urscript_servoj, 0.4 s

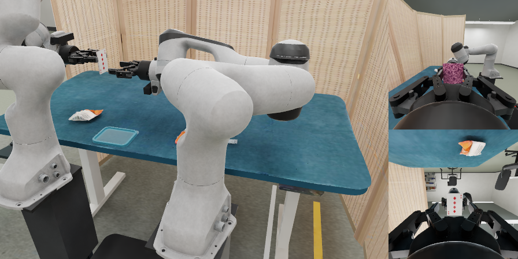R joints -42 98 81 -132 18 177 15, 428 242 206, -5 100 0, -100 -5 0, 80. L joints 12 27 30 -122 -64 60 112, 421 313 241, 5 -100 1, -100 -5 1, 53. Camera -536 -428 576, 82 30 -50, 34 -94 0
servoj([-0.7346, 1.7041, 1.4104, -2.2951, 0.3216, 3.0845, 0.2551]) # right
rq_move(16) # right
servoj([0.2149, 0.4775, 0.5302, -2.1222, -1.1092, 1.0521, 1.9493]) # left
rq_move(95) # left

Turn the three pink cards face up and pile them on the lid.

servoj([-0.7281, 1.7098, 1.4119, -2.2966, 0.3253, 3.0912, 0.2506]) # right
servoj([0.2149, 0.4755, 0.5302, -2.1228, -1.1092, 1.0521, 1.9493]) # left
rq_move(96) # left
